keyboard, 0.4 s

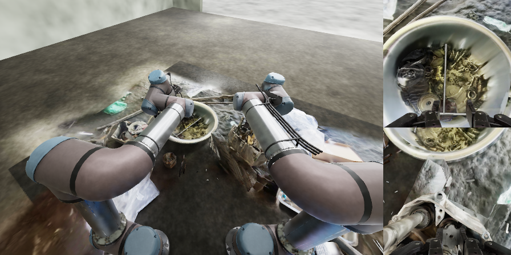R 308 666 590, -17 99 -3, 55 12 82, 25. L -80 655 696, 24 94 24, 71 0 -70, 40. Camera 911, 0 75 66, 100 0 0

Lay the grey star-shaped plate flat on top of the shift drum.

R> a1 f6 x25 L> x1
